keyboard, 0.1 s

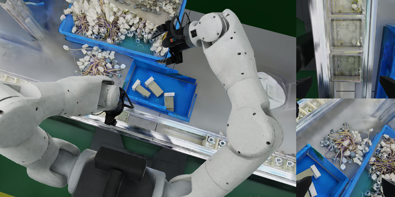R 37 737 379, -67 74 9, -27 -35 90, 79. L -116 915 173, 10 99 -4, 30 1 95, 79. Camera 1114, 1 97 25, 100 -1 0

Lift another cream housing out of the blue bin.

L> a14 r17 w5 k1 l3
